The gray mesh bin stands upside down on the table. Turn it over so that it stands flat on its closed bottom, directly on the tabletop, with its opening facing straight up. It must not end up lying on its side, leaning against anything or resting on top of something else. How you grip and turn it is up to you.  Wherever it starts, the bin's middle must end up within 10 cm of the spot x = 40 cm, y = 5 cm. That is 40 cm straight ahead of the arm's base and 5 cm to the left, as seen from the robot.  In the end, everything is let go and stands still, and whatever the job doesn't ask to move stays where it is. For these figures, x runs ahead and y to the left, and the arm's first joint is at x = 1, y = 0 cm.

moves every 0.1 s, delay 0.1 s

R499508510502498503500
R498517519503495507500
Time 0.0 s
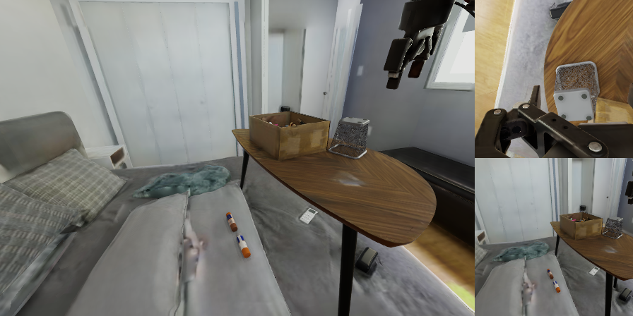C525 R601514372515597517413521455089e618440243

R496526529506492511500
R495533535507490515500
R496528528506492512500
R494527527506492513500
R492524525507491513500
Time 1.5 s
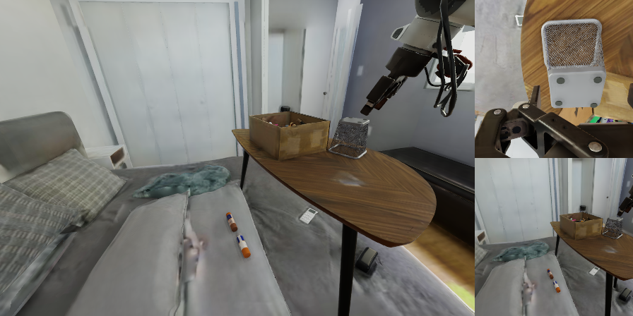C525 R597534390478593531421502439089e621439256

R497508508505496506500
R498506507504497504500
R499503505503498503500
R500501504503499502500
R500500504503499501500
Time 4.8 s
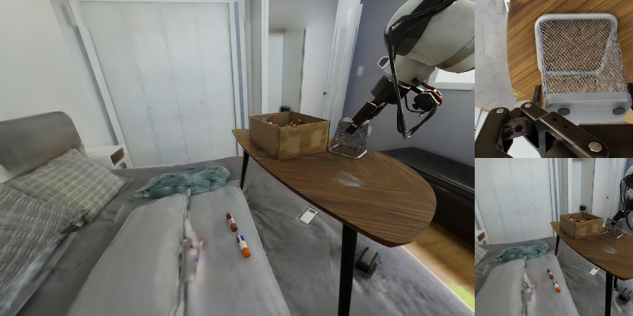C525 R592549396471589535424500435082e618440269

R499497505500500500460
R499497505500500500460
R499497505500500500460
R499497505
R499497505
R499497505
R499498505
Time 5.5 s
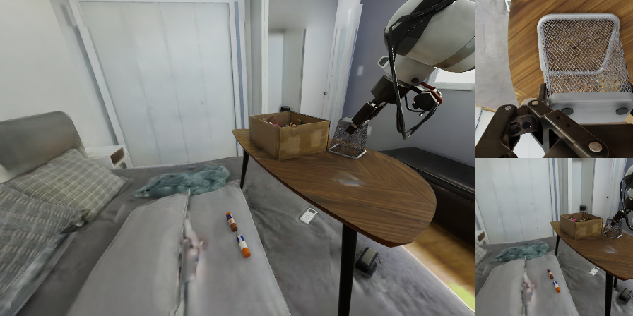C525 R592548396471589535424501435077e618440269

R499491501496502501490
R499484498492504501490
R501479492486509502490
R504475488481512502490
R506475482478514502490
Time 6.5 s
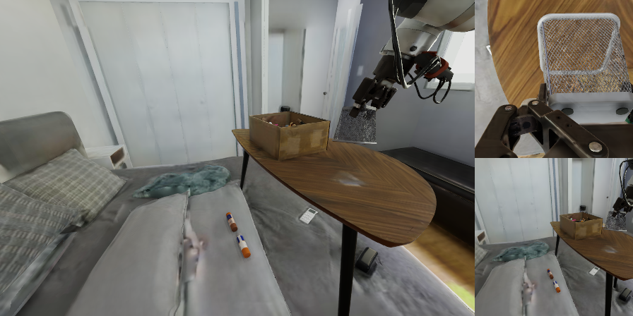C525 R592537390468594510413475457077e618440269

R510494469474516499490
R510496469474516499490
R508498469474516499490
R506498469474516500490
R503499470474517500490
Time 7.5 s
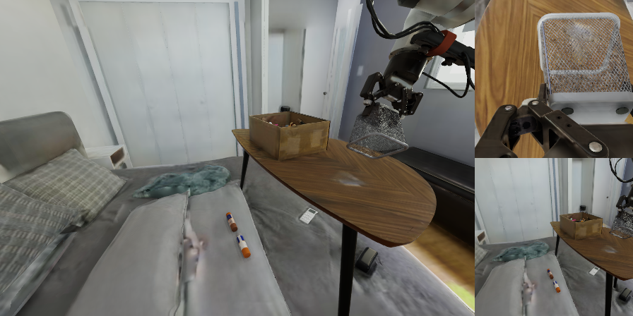C525 R591536370459586471409459507077e615441276

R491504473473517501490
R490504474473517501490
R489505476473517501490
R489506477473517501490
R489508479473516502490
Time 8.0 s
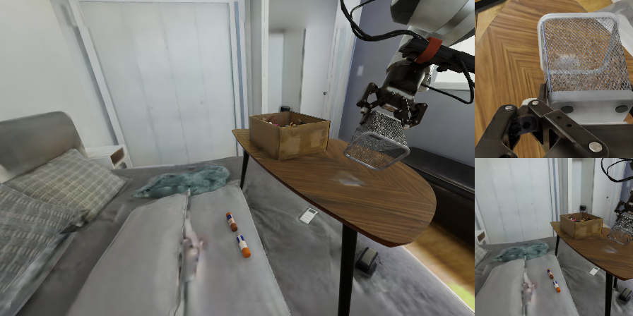C525 R585539361447572455416462539074e613442282

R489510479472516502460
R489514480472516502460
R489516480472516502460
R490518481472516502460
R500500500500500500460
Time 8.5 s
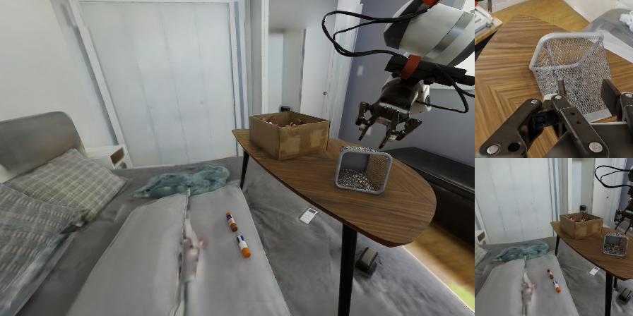C525 R580543357436557448425472560042e611445290

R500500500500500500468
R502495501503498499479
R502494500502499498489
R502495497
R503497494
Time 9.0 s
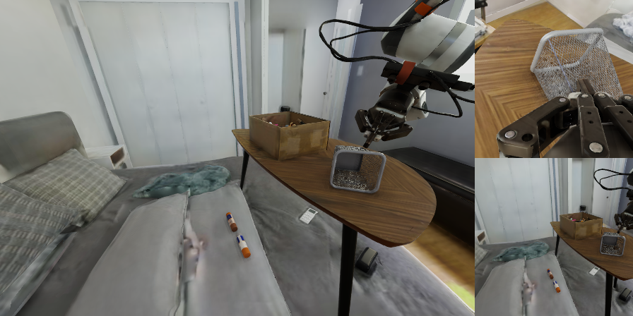C525 R578545358433553448428473564000e610447293

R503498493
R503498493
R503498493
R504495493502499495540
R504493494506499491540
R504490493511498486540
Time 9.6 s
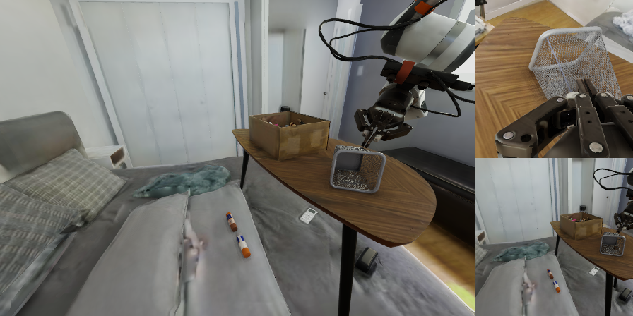C525 R578545359434555449428472564009e610446292

R503488490514497483540
R500487486516498481540
R498488483517498480540
R497491481517499480540
R497493480517499481537
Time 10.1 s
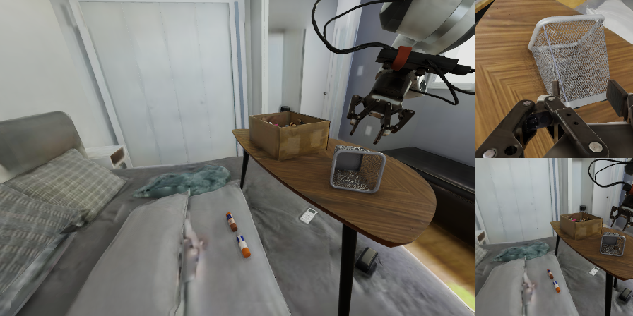C525 R578542362446573458421474555053e612442281

R497497480518499481527
R498499480518499481517
R497501480518499481507
R497502481518499481500
R498504483519499481500
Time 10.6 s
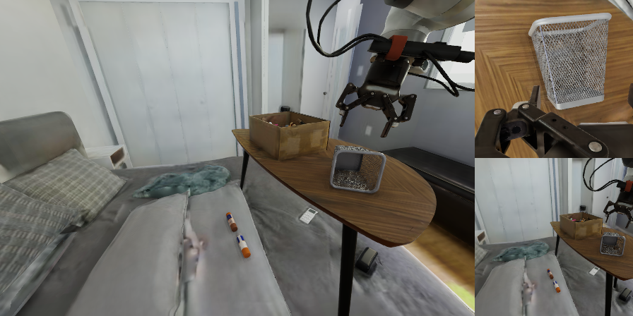C525 R574540360468592477413481545090e618439263

R499505484519499481500
R501506485520499481500
R503506486520499481500
R505507488520500481500
R507508490520500481500
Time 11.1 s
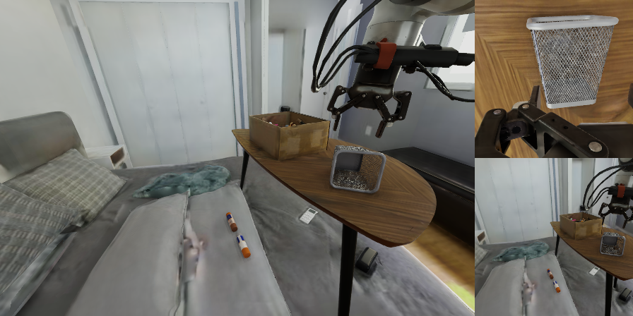C525 R569541358489599499408490538090e620439252

R511508492519500482500
R513508494519500482500
R515506495513501487500
R516504495509502492500
R516503497505502495500
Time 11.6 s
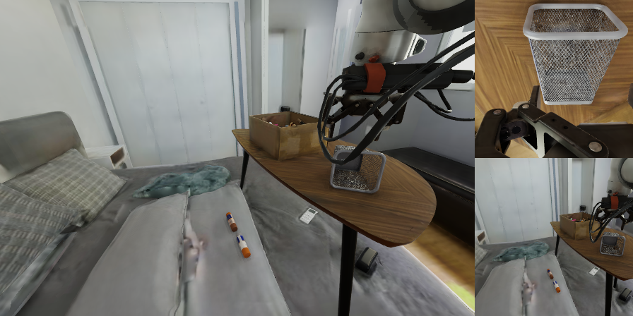C525 R568542357507598518406500534090e619440245

R517502498504503496500
R515502498503503496500
R514502498503502497500
R513502497503502497500
R513502497503502497500
R513502497503502497500
R513502497503502496500
R513503497503502496500
R513503497503502496500
R513503497503502497500
R514503497503503497500
R514503497503503497500
R514502497503503497500
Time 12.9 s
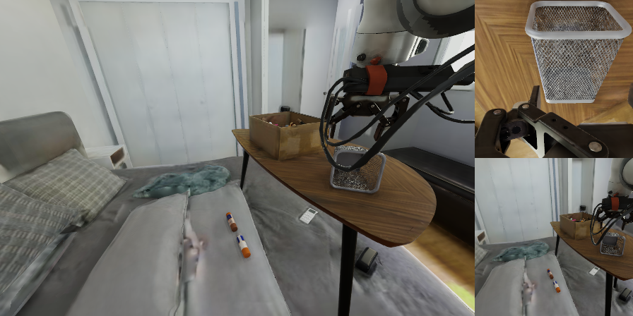C525 R568542357507598520406500534090e619440244

R513502496503502497500
R513502496503502497500
R513502496502502497500
R513502496502502496500
R513503496502502496500
R513503497502502496500
R513502497502502496500
R513502497502502496500
R513503497502502496500
R518512501504502496500
R523522505505502495500
R524532508505502495500
R523539508504503495500
R518536506503503496500
R514530505502502497500
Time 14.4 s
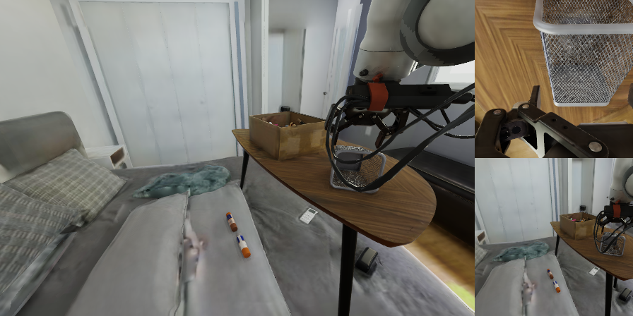C525 R573549360509597524406500534090e617440246

R511521503502502497500
R511514501502502497500
R510509499502502497460
R510506498502502497460
R510505497502502497460
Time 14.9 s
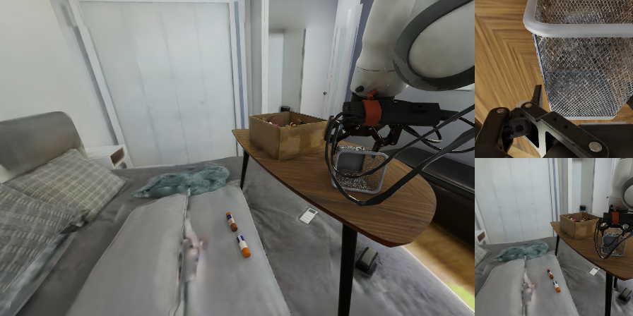C525 R573555361509597524406500534083e615439250

R510505497502502497460
R510505497502502497460
R510505497502502497460
R510505497502502497490
R510505497502502497490
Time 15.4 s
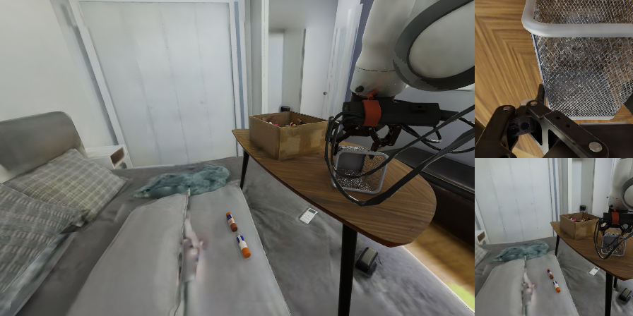C525 R573555361509597524406500535079e615439250

R510505497501501497490
R509505496
R508499495497502501490
R507493494493503503490
R506489492487506508490
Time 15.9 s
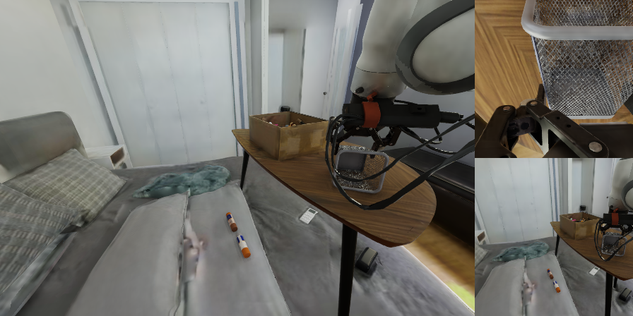C525 R574555362511596526407501536079e614439250

R504484490482507512490
R500482490479507516490
R495481491479507518490
R492483491478507518490
R490486491478506519490
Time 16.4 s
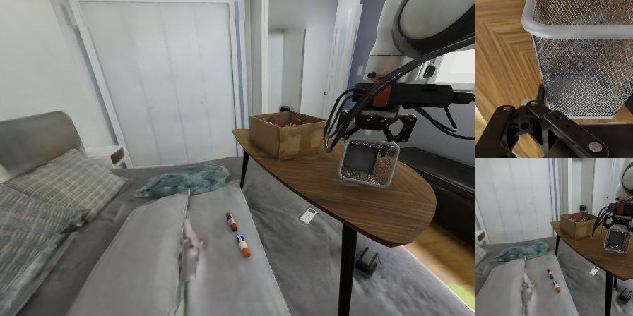C525 R578552359498600507412495548079e617439251

R489489491478506519490
R488491492478506519490
R489492492478506519490
R488492493478506520490
R488493494478506520490
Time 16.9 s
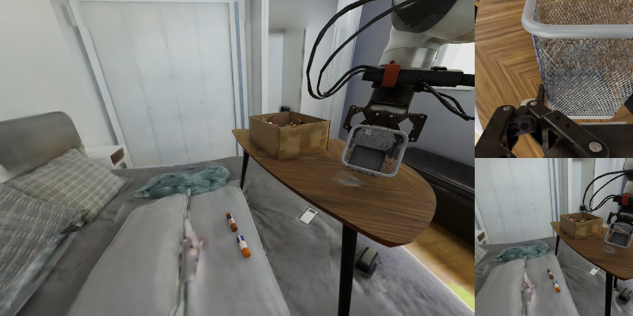C525 R579551355479597486420491559079e618439256

R489493494478506520490
R489494495479506520490
R490494496479507521490
R490495498479507521490
R492496499480507521490
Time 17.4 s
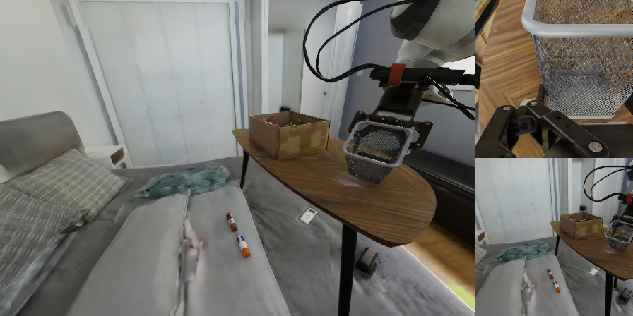C525 R578552350454582465431492572079e616440268

R492498501480507521490
R492499502480507521490
R492500504482507520490
R493500507485506518490
R493498509489504514490
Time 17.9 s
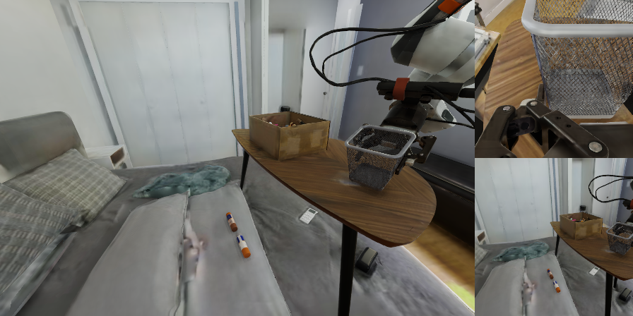C525 R578556346435560454441498581079e613442282

R493496509492503513490
R492494510493502512490
R492493509494502511490
R493494509495502510490
R494495509496502509490
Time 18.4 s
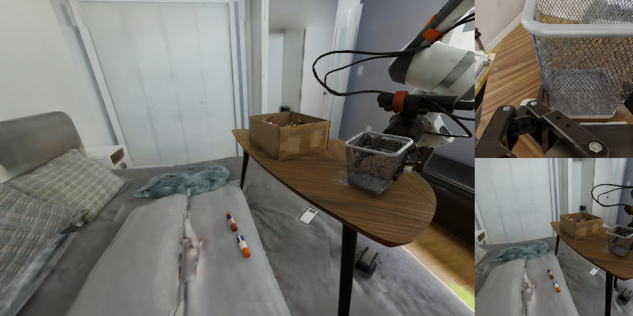C525 R577559346427548451445502584079e612446292

R495495509498501508490
R495494509499501507490
R494494509500500505490
R494493509501500504490
R494493509501500504490
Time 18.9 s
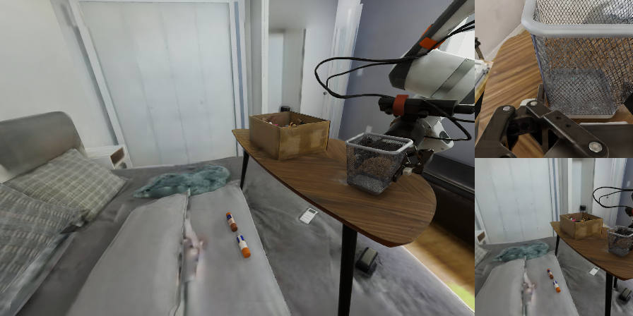C525 R577559346424543451447503585079e611448295

R494493509501500504490
R494493509501500504490
R494493509501500504490
R494493509501500504490
R495493508501499504490
R496493505501499503490
R497494503
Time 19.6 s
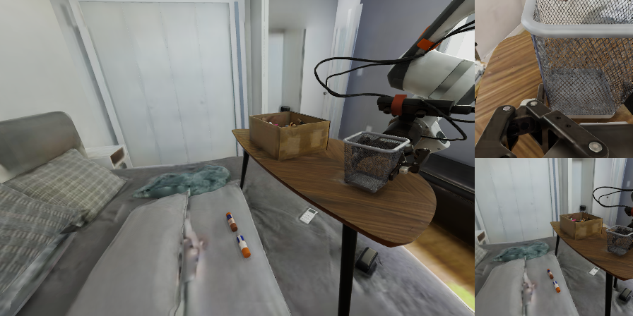C525 R577559348423542451447501585079e611448296

R498495501
R498494500
R498494499
R498494499
R498494499
R498495499
R498495499
R498495500
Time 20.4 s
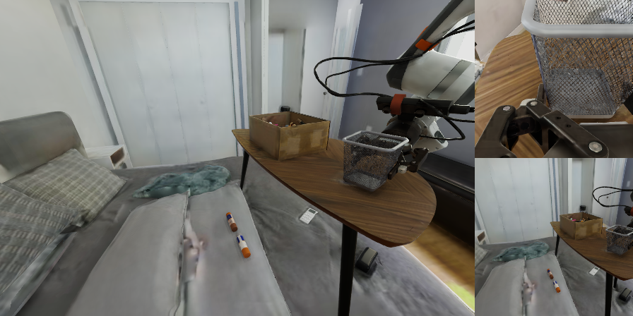C525 R576559349423542451447500584079e611449297

R498496500
R498496500
R499496499
R499496499
R499496499
R499501499
R499505499
R499508500
R499509500
R499508500
R499506501
